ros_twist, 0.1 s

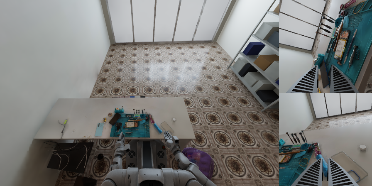R 390 -187 162, 87 22 -44, 13 -97 -21, 12. L 377 248 152, 93 1 -38, -36 -29 -89, 30. Camera -52 34 1289, 66 3 -75, 1 -100 -3

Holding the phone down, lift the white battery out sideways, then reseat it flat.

right_twist: {linear: {x: 0.037, y: 0.050, z: 0.006}, angular: {x: -0.11, y: -0.01, z: 0.22}}
right_gripper: {position: 0.013}
left_twist: {linear: {x: 0.011, y: -0.005, z: -0.016}, angular: {x: -0.21, y: 0.00, z: 0.16}}
left_gripper: {position: 0.031}
